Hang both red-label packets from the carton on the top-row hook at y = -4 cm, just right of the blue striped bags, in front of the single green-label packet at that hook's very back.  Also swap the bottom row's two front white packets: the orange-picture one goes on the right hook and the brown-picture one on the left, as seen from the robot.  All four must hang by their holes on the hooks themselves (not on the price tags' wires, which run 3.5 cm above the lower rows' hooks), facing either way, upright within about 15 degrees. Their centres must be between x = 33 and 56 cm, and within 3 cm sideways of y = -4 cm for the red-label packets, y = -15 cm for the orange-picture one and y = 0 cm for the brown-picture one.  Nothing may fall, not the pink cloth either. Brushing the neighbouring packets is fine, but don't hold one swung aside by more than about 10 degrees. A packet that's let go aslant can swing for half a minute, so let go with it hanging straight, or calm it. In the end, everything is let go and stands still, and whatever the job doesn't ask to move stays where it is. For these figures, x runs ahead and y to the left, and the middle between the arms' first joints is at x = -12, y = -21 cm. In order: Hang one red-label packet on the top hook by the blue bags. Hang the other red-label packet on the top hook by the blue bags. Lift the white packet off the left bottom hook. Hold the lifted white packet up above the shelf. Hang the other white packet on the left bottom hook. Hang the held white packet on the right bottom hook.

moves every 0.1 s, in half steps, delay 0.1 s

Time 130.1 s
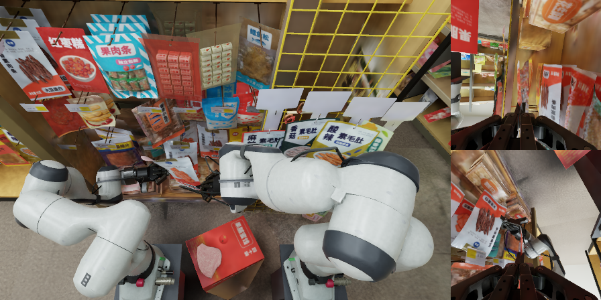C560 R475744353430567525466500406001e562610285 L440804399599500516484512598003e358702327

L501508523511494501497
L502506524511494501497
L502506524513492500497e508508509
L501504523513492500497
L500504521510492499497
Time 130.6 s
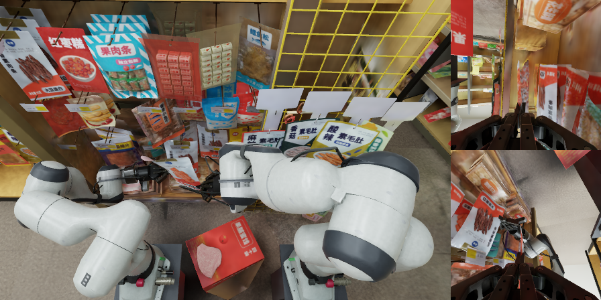C560 R475744353430567525466500406001e562610285 L440805402598501518482509598003e359703327

L501504523510492499497
L501502520507492499497
L501500520507494499497
L503500519506494498497
L503500519506494498497
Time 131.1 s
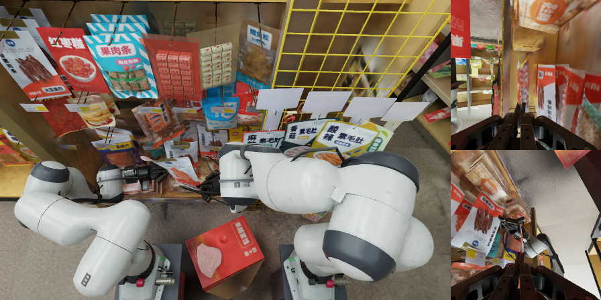C560 R475744353430567525466500406001e562610285 L440806402598501519481506598003e359703327

L503500516506494498497
L503502513504496499497
L502502506
hold
hold
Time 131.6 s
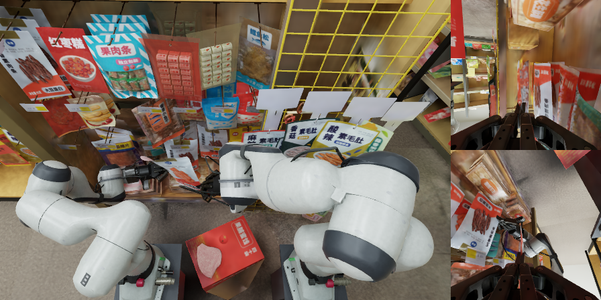C560 R475744353430567525466500406001e562610285 L440806405598500521479504598003e359704328

L497502497
L497500497
hold
L499496498
L499496498
L501498502502498499497
L504498505502494499497
L507498512503488497497
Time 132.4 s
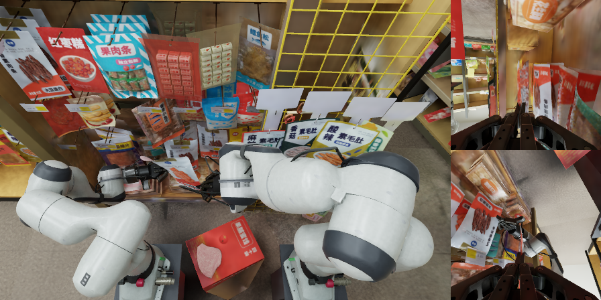C560 R475744353430567525466500406001e562610285 L440806405598500522478504598003e360704328

L514500520505482496497
L519504523506478495497
L521502524508476494497e496520485
L518500521505478493497e497516487
L514498520503480495497
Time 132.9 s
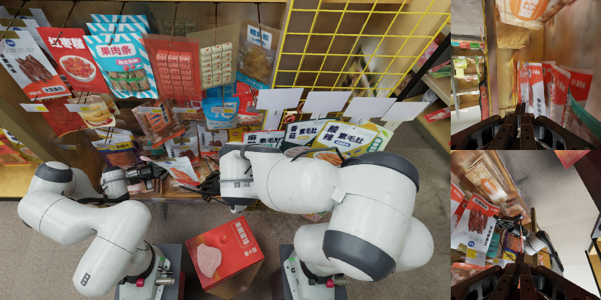C560 R475744353430567525466500406001e562610285 L442807409595497530470501596003e360706328

L513498515505482496497
L512498514505482496497
L510496512503484497497e496502493
L507496512503486497497e497500497
L508496509502488499497
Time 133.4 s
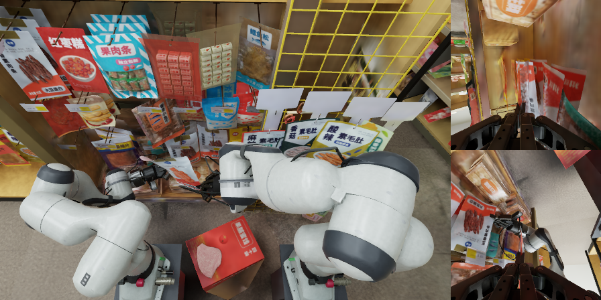C560 R475744353430567525466500406001e562610285 L444807413591493540460499591003e360709328

L510498502500494500497
L509496498
L509496498
L507496496
L507498496
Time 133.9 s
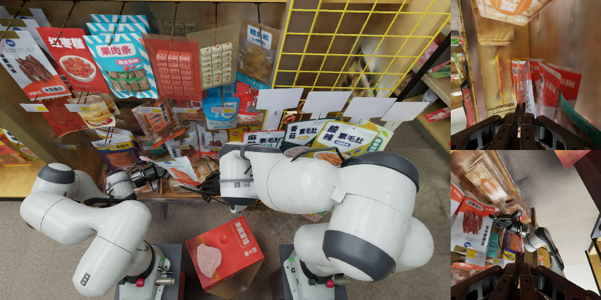C560 R475744353430567525466500406001e562610285 L444807414590492543457498590003e361709328

L506496498
L504494499
L500494500
L497494500
L497494500500498500519
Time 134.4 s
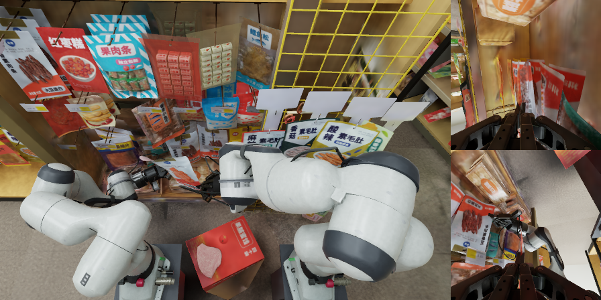C560 R475744353430567525466500406001e562610285 L445807413590492543456499590003e361709328

L497494500502498499519
L497496497502500499519
L496500498500500500508e505490512
L489504493e506488513
L485504489
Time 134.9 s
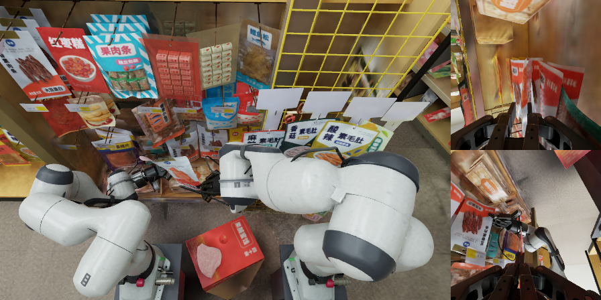C560 R475744353430567525466500406001e562610285 L445806414589492545455499589022e360709327

R499500498 L469506479
R499500498500498500500 L456504472
R495500497500494500500 L441500461500508503528
R492500494500490500500 L430496451500510503528
R489500493500488500500 L435484435498518504528
